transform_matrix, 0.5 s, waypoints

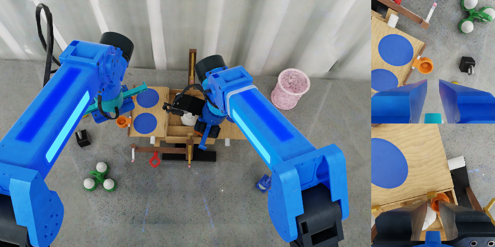R 472 -54 94, 11 13 -98, -94 34 -6, 18. L 467 173 164, 12 12 -98, -47 88 5, 17. Camera 145 4 802, 42 0 -91, 1 -100 1
right matrix: -0.326 -0.939 0.112 0.472 -0.932 0.339 0.131 -0.054 -0.161 -0.062 -0.985 0.094; gripper: 0.018
left matrix: -0.873 -0.472 0.120 0.467 -0.458 0.880 0.124 0.173 -0.164 0.053 -0.985 0.164; gripper: 0.017

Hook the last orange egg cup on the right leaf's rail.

right matrix: -0.321 -0.939 0.126 0.473 -0.932 0.337 0.134 -0.053 -0.168 -0.074 -0.983 0.094; gripper: 0.000
left matrix: -0.874 -0.472 0.120 0.467 -0.458 0.880 0.123 0.173 -0.163 0.052 -0.985 0.164
